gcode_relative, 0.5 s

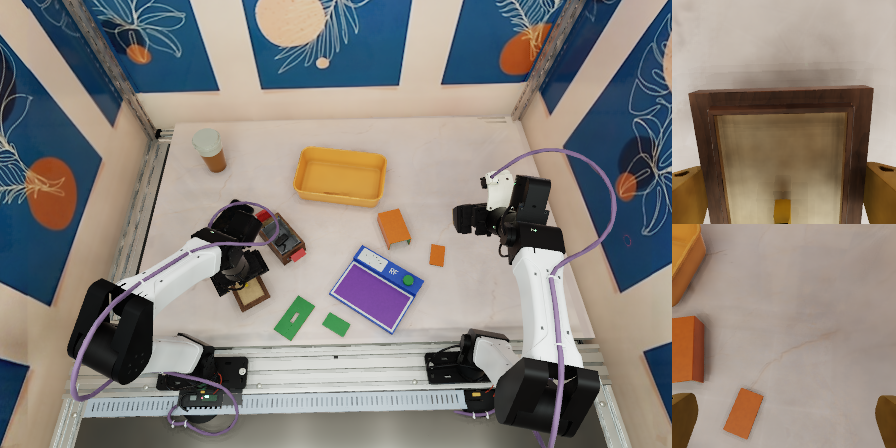R 294 -334 201, 70 7 -71, 8 -100 -1, 90. L 217 226 46, 17 5 -98, 48 -88 4, 76. Camera -172 -12 961, 51 0 -86, -2 -100 -2

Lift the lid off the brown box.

T1 G91 G1 X0.1 Y-0.1 Z-0.3 A0.0 B0.0 C0.0 S90.4
T2 G91 G1 X1.7 Y-0.6 Z0.4 A-0.2 B0.0 C0.2 S69.9
